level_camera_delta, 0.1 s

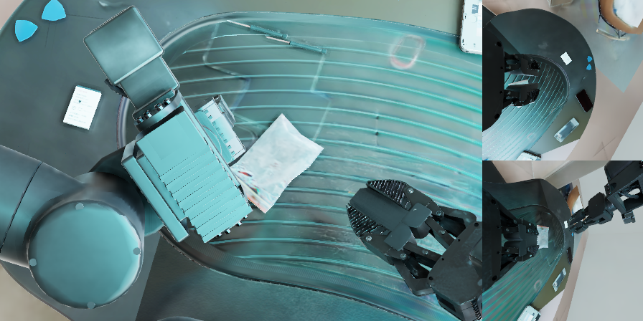R 119 739 148, -65 47 60, 67 -2 74, 0. L -71 717 225, -12 90 41, 84 -13 52, 20. Camera 838, -2 97 26, 100 2 0

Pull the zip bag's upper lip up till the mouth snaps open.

R475518489498494498500 L519510490485490494499
